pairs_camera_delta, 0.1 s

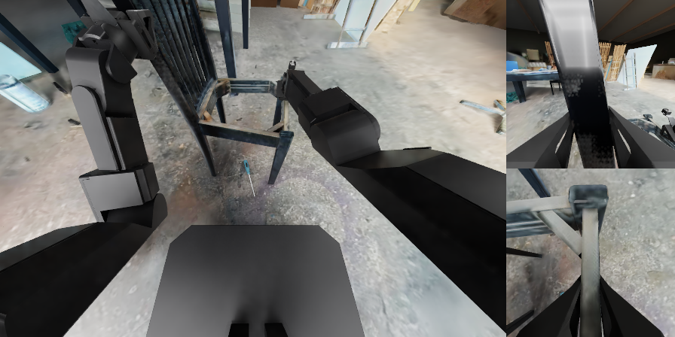R 153 -336 672, 5 -12 99, 99 11 -3, 22. L -257 -342 317, 13 -93 33, 99 13 -3, 47. Base. Camera 807, 2 -50 -86

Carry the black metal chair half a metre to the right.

R: position x=+2 y=+18 z=+12 rotation rx=-2.3 ry=+0.2 rz=+0.3 grip=-22 | L: position x=-2 y=+3 z=+17 rotation rx=-2.5 ry=+0.1 rz=-0.8 grip=-47
